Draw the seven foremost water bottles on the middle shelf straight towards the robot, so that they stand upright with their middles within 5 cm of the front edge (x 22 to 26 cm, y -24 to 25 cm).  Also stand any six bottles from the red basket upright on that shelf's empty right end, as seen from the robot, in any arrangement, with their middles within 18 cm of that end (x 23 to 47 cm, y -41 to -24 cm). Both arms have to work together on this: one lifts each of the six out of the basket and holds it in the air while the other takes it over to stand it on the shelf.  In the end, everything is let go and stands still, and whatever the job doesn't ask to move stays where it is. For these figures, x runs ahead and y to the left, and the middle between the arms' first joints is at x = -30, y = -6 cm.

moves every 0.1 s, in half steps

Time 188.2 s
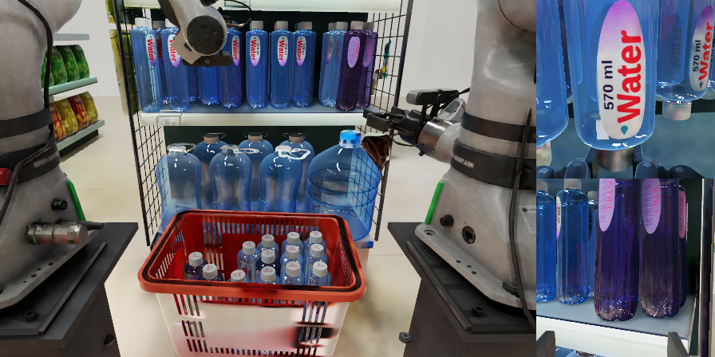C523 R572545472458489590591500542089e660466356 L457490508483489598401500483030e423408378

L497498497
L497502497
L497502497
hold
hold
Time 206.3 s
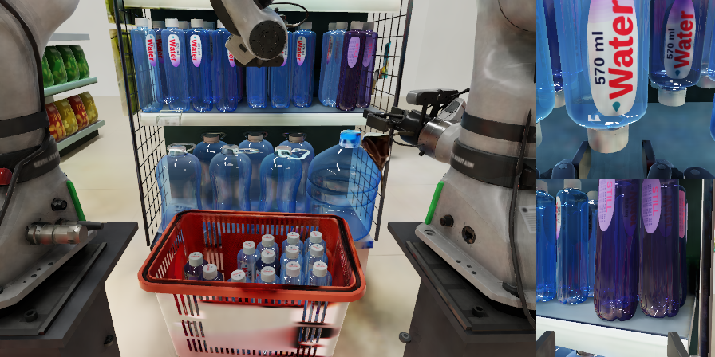C523 R572545472458489590591500542089e660466356 L492489505489485598401500489046e425415394

L508540522492502499500
L509540514493502498500
L508536509494502499500
L505530509
L503524510
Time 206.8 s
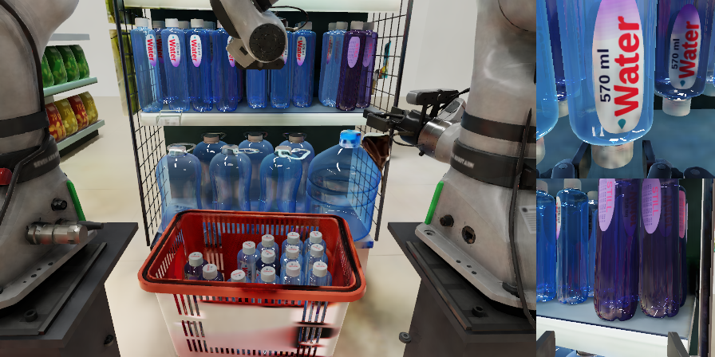C523 R572545472458489590591500542089e660466356 L493491507490486599400500490046e425416396

L502522509496500498460
L502522509496500498460
L502510509496500498460
L501496507496498498468
L498492504496498498471
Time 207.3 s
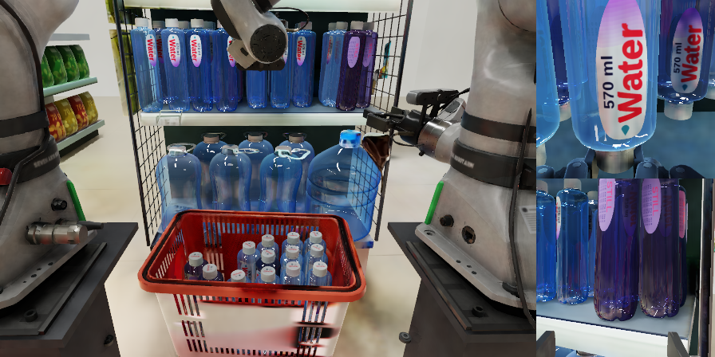C523 R572545472458489590591500542089e660466356 L493492508490487599400500490030e425417397

L498490504496500498471
L497490503496500498471
L498490501
L497490500
L496490498
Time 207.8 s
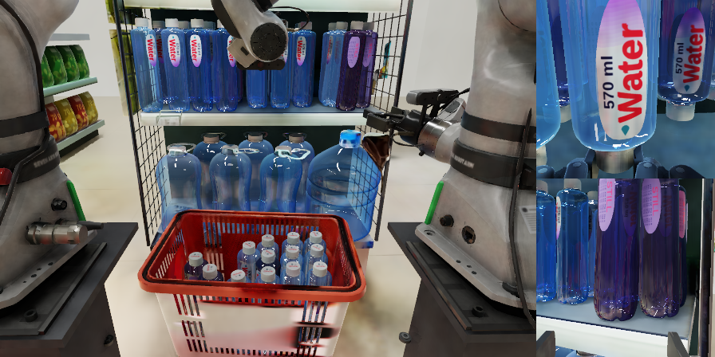C523 R572545472458489590591500542089e660466356 L493492509491487599400499490030e425417397

L496490498
L497490497
L498490494
L499490493
L499490493
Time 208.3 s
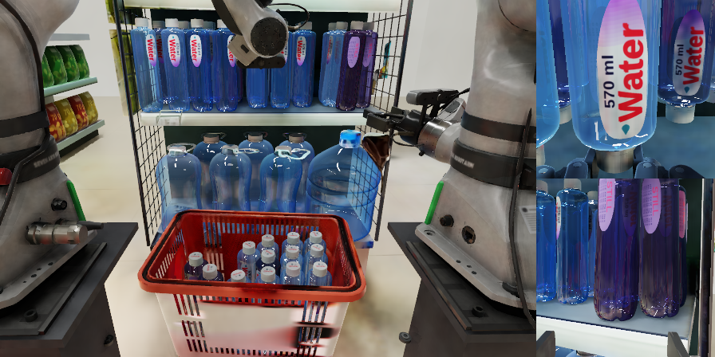C523 R572545472458489590591500542089e660466356 L493492509490490599400500490030e425416396

L498490494
L496490495
L495490497
L495490497
L494490499
L496490498
